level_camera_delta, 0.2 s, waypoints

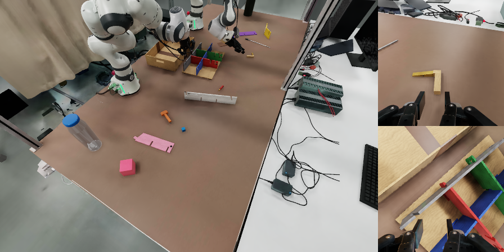R -19 720 1178, 18 94 29, 85 -30 43, 40. L 434 803 1348, 82 56 -9, -11 0 -99, 34. Camera 858, -2 81 59, 100 2 0

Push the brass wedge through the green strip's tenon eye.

R500499501500500500499 L503501500500500500501
